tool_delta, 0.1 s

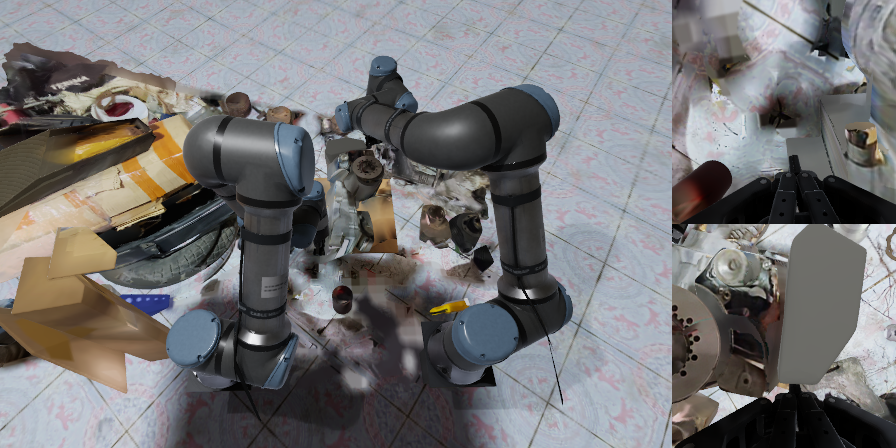R 97 930 875, -8 100 -3, -33 0 94, 0. L -73 1115 549, 5 99 -15, 8 14 99, 0. Camera 1206, -2 86 51, 100 2 0

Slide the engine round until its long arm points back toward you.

R509506499500500496501 L492499499499499497500
